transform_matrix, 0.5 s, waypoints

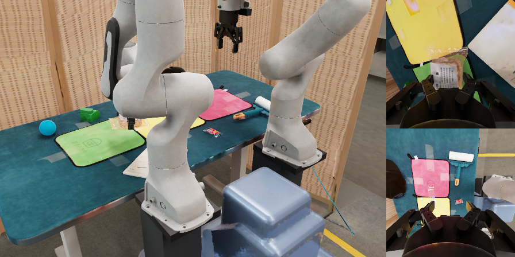R 326 -252 314, -2 1 -100, -100 2 2, 85. L 392 181 95, 25 -6 -97, -92 30 -26, 73. Camera -690 658 692, 71 -51 -48, -59 -81 -1
right matrix: -0.015 -1.000 -0.016 0.326 -1.000 0.015 0.011 -0.252 -0.011 0.016 -1.000 0.314; gripper: 0.085
left matrix: -0.307 -0.917 0.254 0.392 -0.951 0.302 -0.062 0.181 -0.020 -0.261 -0.965 0.095; gripper: 0.073

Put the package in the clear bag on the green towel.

left matrix: -0.326 -0.914 0.242 0.450 -0.945 0.316 -0.079 0.242 -0.005 -0.254 -0.967 0.043; gripper: 0.033
